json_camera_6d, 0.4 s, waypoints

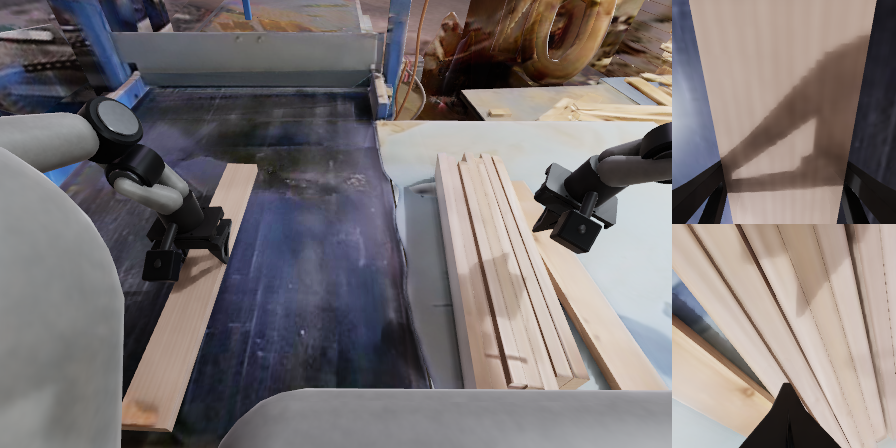R 332 3 545, -20 55 81, -83 -54 16, 0. L -228 59 579, 7 70 71, -100 2 8, 67. Base. Camera 505, 0 -70 -71
{"right": {"position": [0.332, 0.003, 0.545], "rotation": [-0.525, 0.641, -0.561, -0.827, -0.540, 0.156], "gripper": 0.000}, "left": {"position": [-0.228, 0.059, 0.579], "rotation": [-0.041, 0.712, -0.701, -0.996, 0.023, 0.082], "gripper": 0.067}, "base": [0.000, 0.000, 0.000]}

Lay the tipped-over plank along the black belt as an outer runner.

{"right": {"position": [0.332, 0.003, 0.545], "rotation": [-0.526, 0.641, -0.559, -0.826, -0.541, 0.157], "gripper": 0.000}, "left": {"position": [-0.275, 0.061, 0.582], "rotation": [-0.027, 0.711, -0.702, -0.997, 0.029, 0.068], "gripper": 0.027}, "base": [0.000, 0.000, 0.000]}
